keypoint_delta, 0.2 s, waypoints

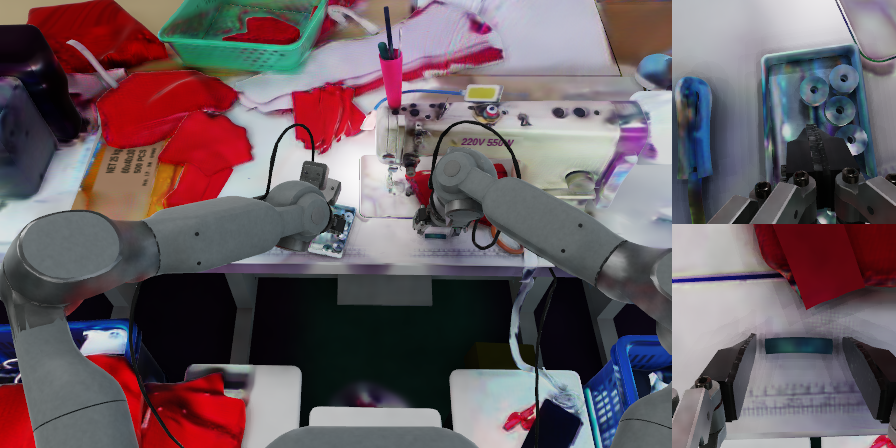R 183 978 636, 2 97 26, 100 0 -8, 58. L -32 966 649, 13 87 47, 96 1 -29, 0. Camera 990, -2 83 56, 100 2 0

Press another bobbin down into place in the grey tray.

R500500500 L503501505501498503501498503
